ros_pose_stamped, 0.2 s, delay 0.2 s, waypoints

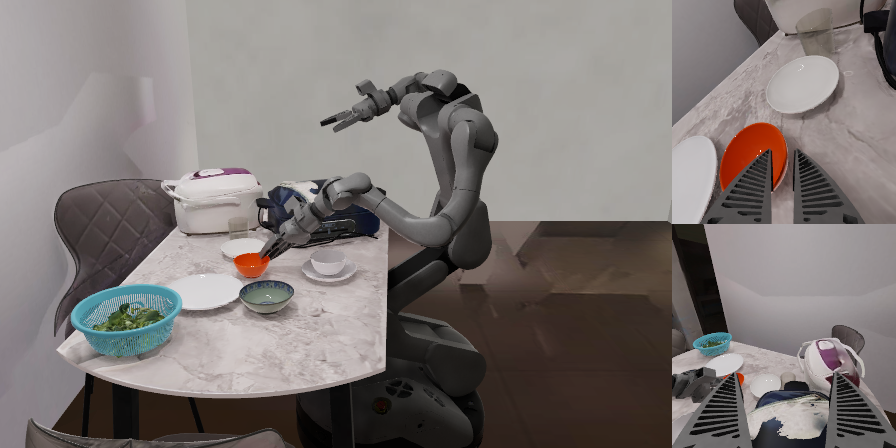R 264 -319 403, 94 3 -35, 2 -100 -2, 119. L 569 -57 54, 56 -44 -70, -82 -40 -41, 28. Camera 964 1688 810, -32 -88 -34, -94 34 0
right_pose: {position: {x: 0.2645, y: -0.3192, z: 0.4027}, orientation: {x: -0.822, y: -0.004, z: -0.570, w: 0.015}}
right_gripper: {position: 0.1191}
left_pose: {position: {x: 0.5685, y: -0.0571, z: 0.0538}, orientation: {x: 0.741, y: -0.550, z: 0.386, w: 0.012}}
left_gripper: {position: 0.0282}

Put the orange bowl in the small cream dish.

left_pose: {position: {x: 0.5754, y: -0.0667, z: 0.0412}, orientation: {x: 0.740, y: -0.550, z: 0.386, w: 0.016}}
left_gripper: {position: 0.0000}
